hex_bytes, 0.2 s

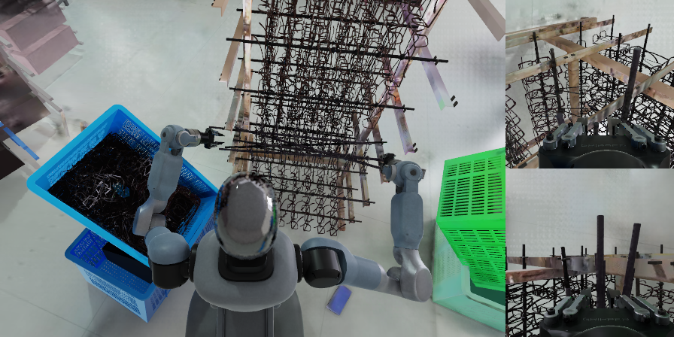R 607 952 713, 18 67 72, -10 74 -66, 22. L -120 960 829, 57 64 52, 10 -68 72, 27. Camera 1676, 2 82 57, 100 -2 0

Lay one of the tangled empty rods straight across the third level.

800800800800800800FFF800800800800800800BC2
